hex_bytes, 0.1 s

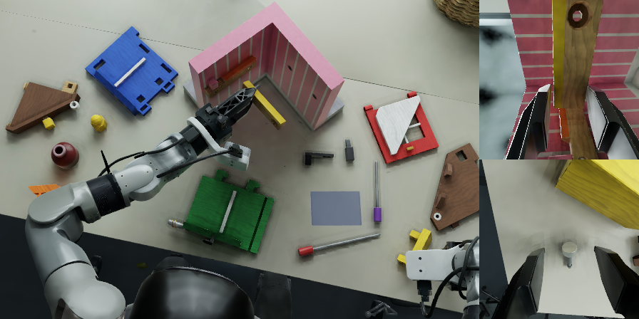R 369 920 42, 9 100 1, 2 -1 100, 47. L 19 798 315, 76 7 64, -6 100 -4, 30. Camera 936, 0 97 25, 100 0 0

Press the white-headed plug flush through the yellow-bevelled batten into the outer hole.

7FB7FC800800800800F7D800800800800800800FFF
